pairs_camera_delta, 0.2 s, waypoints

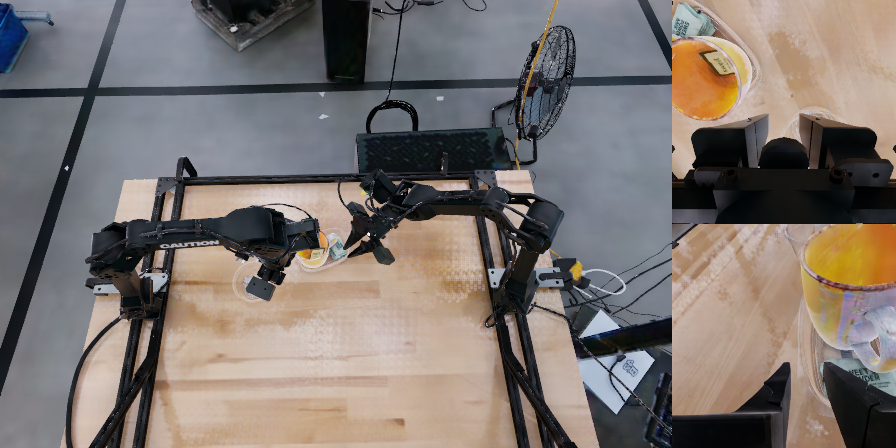R 34 66 971, -68 62 38, -41 -76 50, 21. L -122 101 892, 6 37 93, -40 86 -31, 25. Camera 996, -1 -40 -91

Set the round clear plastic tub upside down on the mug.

R: rotation rx=-0.1 ry=+0.1 rz=+0.0 grip=+1 | L: position x=-33 y=+16 z=+3 rotation rx=+2.2 ry=+4.8 rz=+8.3 grip=+1
